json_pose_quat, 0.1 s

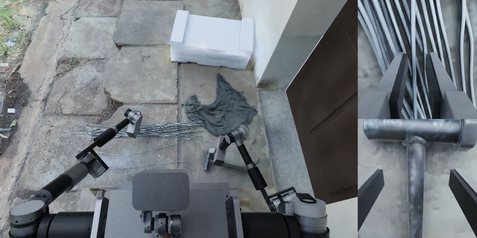R 412 -238 119, 2 9 -100, 97 -23 0, 46. L 629 257 25, 9 -2 -100, 97 -23 9, 13. Camera -27 -42 1412, 47 2 -88, 0 -100 -2
{"right": {"position": [0.412, -0.238, 0.119], "rotation": [0.027, -0.784, -0.619, -0.037], "gripper": 0.046}, "left": {"position": [0.629, 0.257, 0.025], "rotation": [0.035, 0.785, 0.618, 0.032], "gripper": 0.013}}

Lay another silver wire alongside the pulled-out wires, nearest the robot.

{"right": {"position": [0.411, -0.239, 0.115], "rotation": [0.026, -0.787, -0.616, -0.030], "gripper": 0.047}, "left": {"position": [0.630, 0.257, 0.023], "gripper": 0.000}}
